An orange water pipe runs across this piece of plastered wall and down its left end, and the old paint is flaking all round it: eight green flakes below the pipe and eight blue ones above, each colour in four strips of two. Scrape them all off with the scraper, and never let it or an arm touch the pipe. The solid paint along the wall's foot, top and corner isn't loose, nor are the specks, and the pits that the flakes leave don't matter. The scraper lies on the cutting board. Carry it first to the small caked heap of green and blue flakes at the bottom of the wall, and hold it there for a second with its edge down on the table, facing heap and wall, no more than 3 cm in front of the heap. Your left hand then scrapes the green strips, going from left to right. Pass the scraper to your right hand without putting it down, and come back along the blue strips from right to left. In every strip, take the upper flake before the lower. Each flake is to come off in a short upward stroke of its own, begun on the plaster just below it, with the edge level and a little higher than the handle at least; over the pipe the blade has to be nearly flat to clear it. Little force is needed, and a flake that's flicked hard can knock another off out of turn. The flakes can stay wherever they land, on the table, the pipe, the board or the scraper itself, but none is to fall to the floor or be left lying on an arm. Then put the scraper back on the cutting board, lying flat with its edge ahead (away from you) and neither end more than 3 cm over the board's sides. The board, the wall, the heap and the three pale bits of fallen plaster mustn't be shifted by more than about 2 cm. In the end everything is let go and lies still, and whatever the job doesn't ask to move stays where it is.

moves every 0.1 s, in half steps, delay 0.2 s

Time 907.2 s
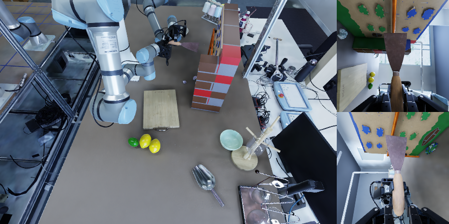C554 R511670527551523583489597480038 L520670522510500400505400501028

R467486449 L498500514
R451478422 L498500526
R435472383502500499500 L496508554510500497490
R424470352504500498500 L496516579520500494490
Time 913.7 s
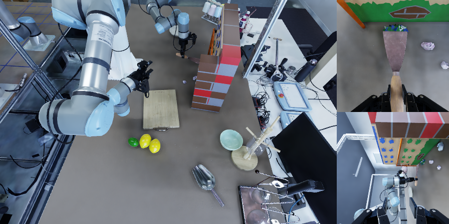C554 R484663455555504584498600496055 L538720554511599498482500402028

L568474523485498418490
L585472517487498426490
L583474509490498446490
L576480504493498461490
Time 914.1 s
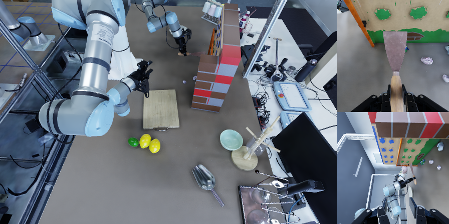C554 R484663455555504584498600496055 L544717557544589493483501402028

L554488504495498478490
L533494503498500487490
L520496503499500494490
L513498503
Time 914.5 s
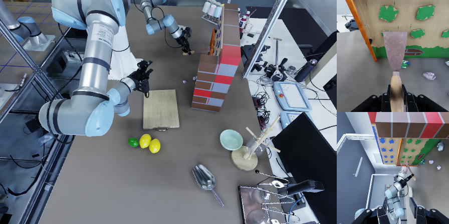C554 R484663455555504584498600496055 L553715557560579490483500401028

L509498504
L506498504
L505498504
L504498503
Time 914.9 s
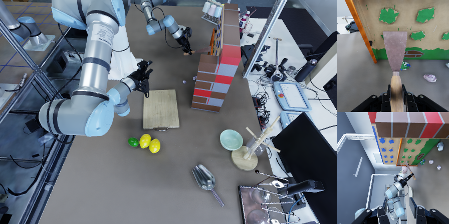C554 R484663455555504584498600496055 L554715557561578490483500401028

hold
hold
hold
hold
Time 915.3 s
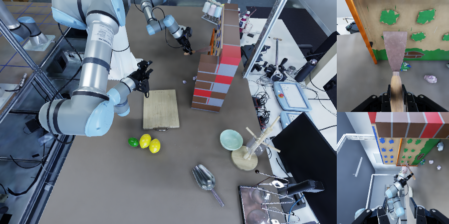C554 R484663455555504584498600496055 L555714558562578490483500401028

hold
L508500498
L517498498
L525498496
L532496492
L528494493
L523494493
L514486493
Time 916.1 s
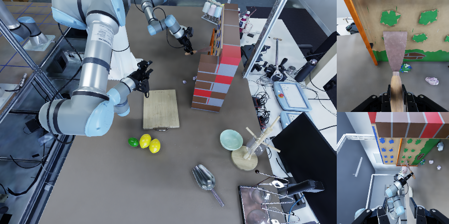C554 R484663455555504584498600496055 L558714558562578490484500401028

L508480494
L504472495
L503464496
L500462496496500497490
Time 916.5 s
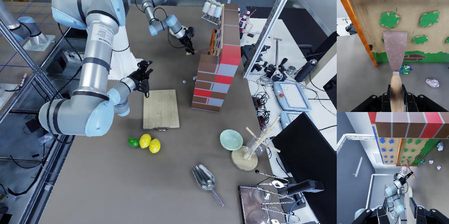C554 R484663455555504584498600496055 L559714558561578490484501401028

L498466496497500495490
L488478499496500493490
L479488504498500492490
L471524506498500492490
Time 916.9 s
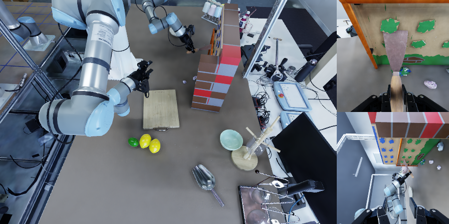C554 R484663455555504584498600496055 L560709557562577490484500401028

L467554506499502494490
L472590507499502498490
L476620510
L484622508500500504490
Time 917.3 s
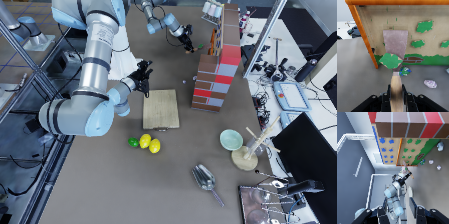C554 R484663455555504584498600496055 L557711558565575489484500401028

L492616506500500509490
L506586504500500509490
L517560498500500509490
L523534493
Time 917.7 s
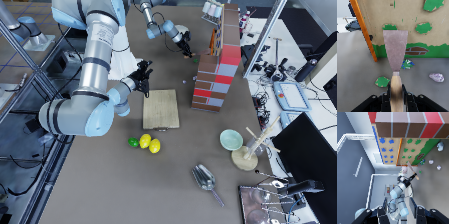C554 R484663455555504584498600496055 L556725560564576489483500401028

L532516492
L529504492
L525498492
L517488494
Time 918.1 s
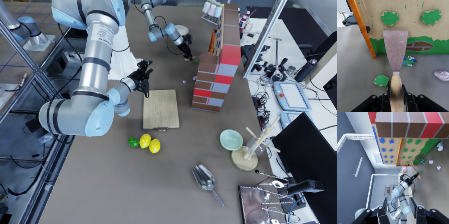C554 R484663455555504584498600496055 L558731560562578489483500401028

L511480495
L504470495
L503462496
L498460496498500496490
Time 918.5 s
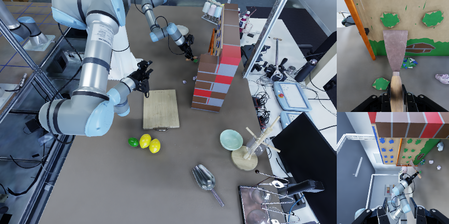C554 R484663455555504584498600496055 L560730559561578489483500401028

L495464498499500494490
L485476501498500492490
L477488503500500491490
L464492483498500492490
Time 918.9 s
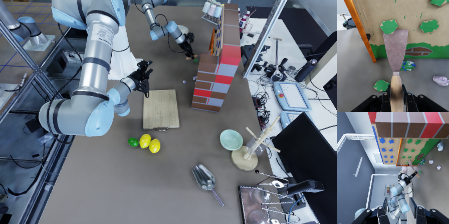C554 R484663455555504584498600496055 L560725559562578489484500401028

L459490465499500494490
L455476426
L455462391
L457446365499500503490
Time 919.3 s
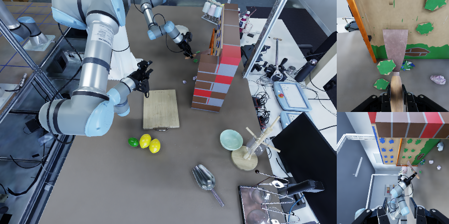C554 R484663455555504584498600496055 L557724558565575489484500401028

L461436354499500507490
L468442372500500509490
L477450395501500511490
L483466428502502508490
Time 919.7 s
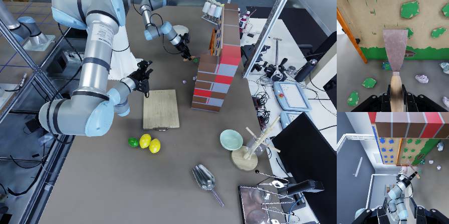C554 R484663455555504584498600496055 L553718544565576489484500401028

L490478454
L493488474
L495494487
L498496492
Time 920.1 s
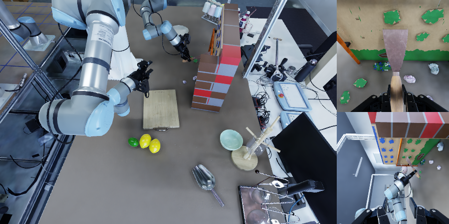C554 R484663455555504584498600496055 L551714534562578490483500401028

L497498495
hold
hold
hold
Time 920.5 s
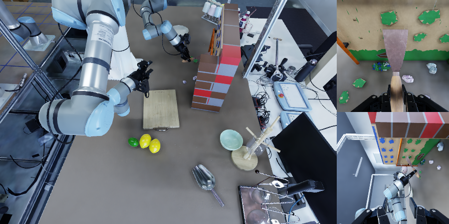C554 R484663455555504584498600496055 L550713533561578489483500401028

hold
L509502500501498506490
L519502497502498513490
L527502495502498513490
L536498495500498509490
L531496495
L526494498
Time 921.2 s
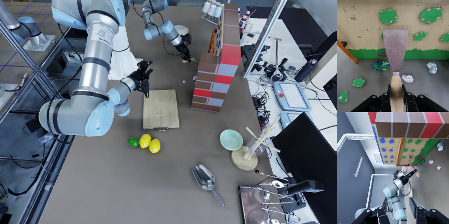C554 R484663455555504584498600496055 L551714532559580490483500401028

L519486497
L512480501
L507472501
L505466502
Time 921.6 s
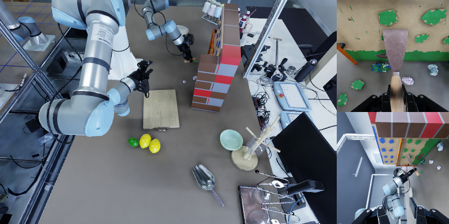C554 R484663455555504584498600496055 L554713532557581490484500401028

L503464501498500496490
L503466501499500494490
L493476504498500492490
L483488506500500491490
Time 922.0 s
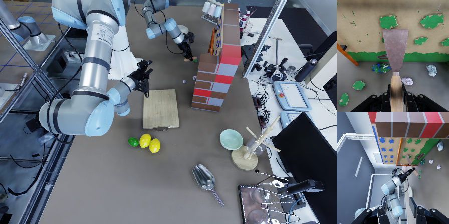C554 R484663455555504584498600496055 L554710532557581490484499401028

L475524508498500492490
L471554508499500494490
L473590509
L478620509500500500490
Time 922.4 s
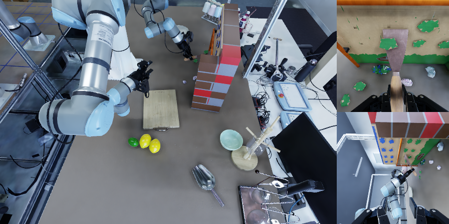C554 R484663455555504584498600496055 L553709532560579490483500401028

L487622509501500506490
L496616509502500508490
L509586504502500508490
L519558502502500508490
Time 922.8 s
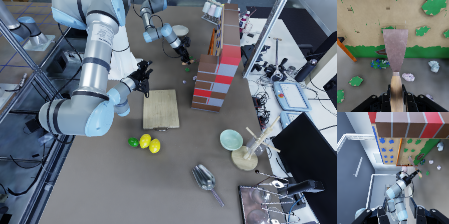C554 R484663455555504584498600496055 L550721533560579489483499401028

L527532495
L536514495
L534504496
L529498496
